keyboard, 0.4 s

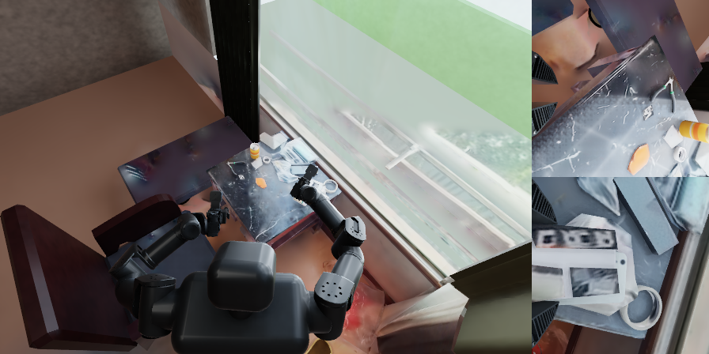R 248 1260 723, 27 87 42, 84 0 -55, 76. L -178 1220 594, 4 77 64, 100 0 -7, 19. Camera 1354, 2 84 54, 100 -3 0

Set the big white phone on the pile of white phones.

R> d16 f3 w8 e2 x10 L> x1
